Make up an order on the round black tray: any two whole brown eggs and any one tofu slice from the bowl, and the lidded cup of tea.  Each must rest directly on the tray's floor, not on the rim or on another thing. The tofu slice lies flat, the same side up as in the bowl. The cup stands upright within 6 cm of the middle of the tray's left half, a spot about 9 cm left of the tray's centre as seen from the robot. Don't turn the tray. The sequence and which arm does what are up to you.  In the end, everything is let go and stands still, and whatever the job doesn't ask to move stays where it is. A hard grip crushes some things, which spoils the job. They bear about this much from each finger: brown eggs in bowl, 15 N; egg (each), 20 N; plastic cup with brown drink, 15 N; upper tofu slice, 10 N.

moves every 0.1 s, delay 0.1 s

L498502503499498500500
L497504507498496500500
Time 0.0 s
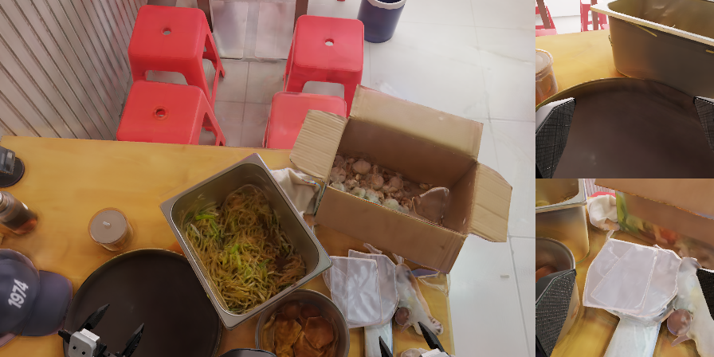C565 R566732275468526591595506532083e549734208 L430733284544526586590492456082e440739218

L493509516496490501500
L490513523494486501500e497501505
L486519531491480502500e496503511
L485522536489477501500
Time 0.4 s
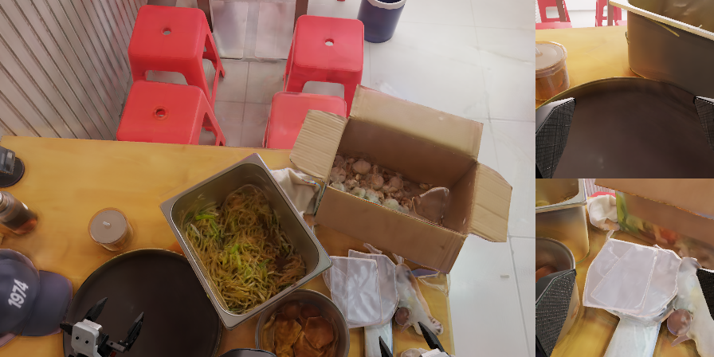C565 R566732275468526591595506532083e549734208 L427736290533530590594490469082e440740221

L484523539489475502500
L482524538487474502500
L482525537487474503500
L482526536486474503500
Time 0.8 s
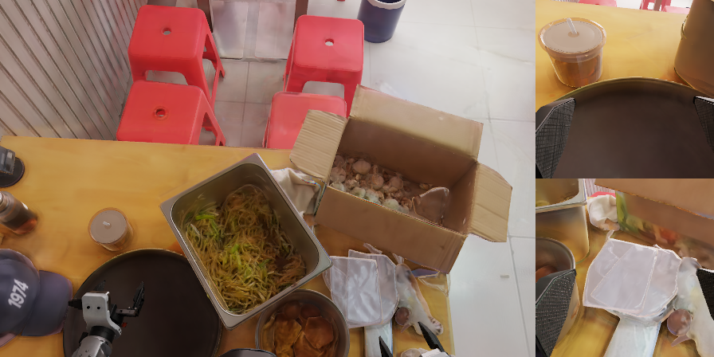C565 R566732275468526591595506532083e549734208 L423743304506541591599489498082e441743232

L481527535486474502500
L481529535486474501500
L483526531487477502500
L485523528489480502500
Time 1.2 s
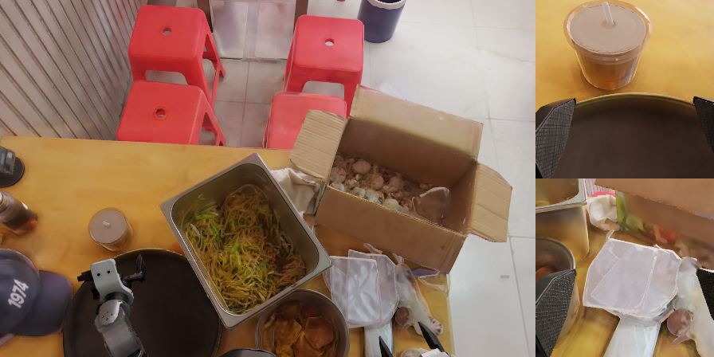C565 R566732275468526591595506532083e549734208 L417751318479553582595492530082e444744249

L489515519492486503500
L493509514495490503500
L496501508498495503500
L500497507
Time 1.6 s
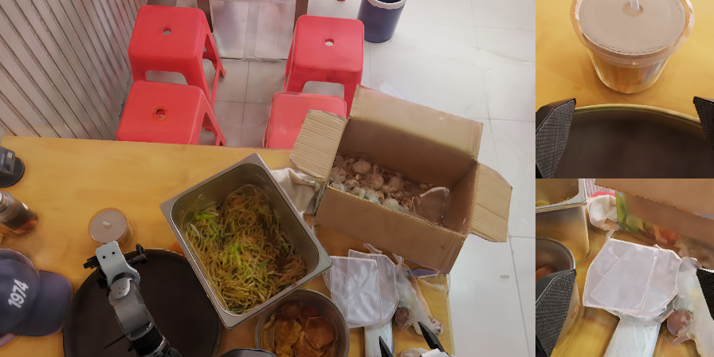C565 R566732275468526591595506532083e549734208 L414758323465561571589498546082e449742258

L500494505
L501492505
L502492506
L502492506
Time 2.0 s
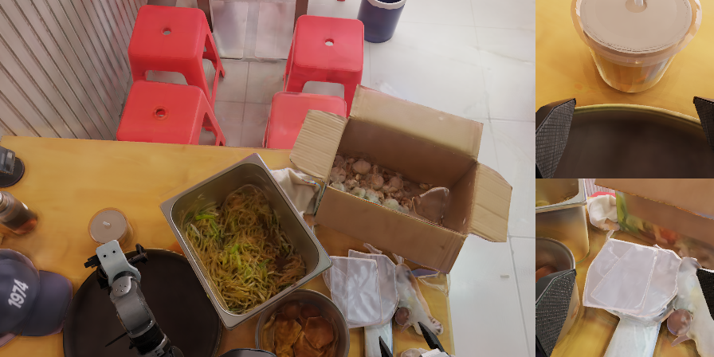C565 R566732275468526591595506532083e549734208 L413759323463562570588498548082e450742259

L501494504
L501496503
L500497502
L500498501
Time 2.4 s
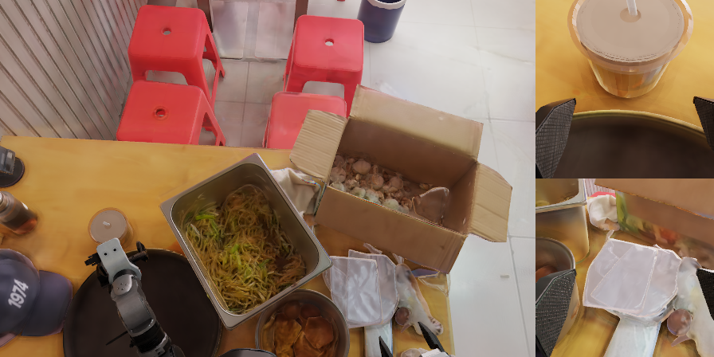C565 R566732275468526591595506532083e549734208 L414757324463560571588499547082e450742259

hold
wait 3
L497503504
L494506507
L489513513
